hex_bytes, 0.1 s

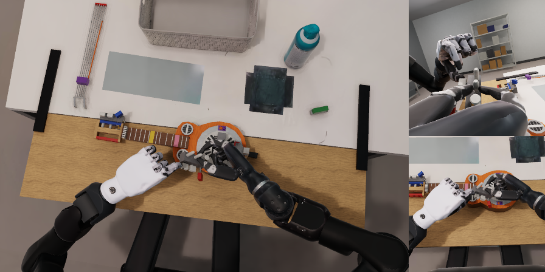R -13 853 127, -99 -9 4, 2 23 97, 6, tips -16 99 166, -15 134 175, -33 104 137, -39 104 115, -53 104 115. L -64 834 95, 77 63 8, 61 -77 21, 23, tips 42 109 147, 41 161 145, 50 116 106, 63 116 91, 86 113 82. Camera 1038, 0 98 20, 100 0 0

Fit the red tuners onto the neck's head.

82080C81A800825804FFF8008008008008008008008008008008008008008008007E980C8287F8804817880800800800800800800800800800800800800800800800
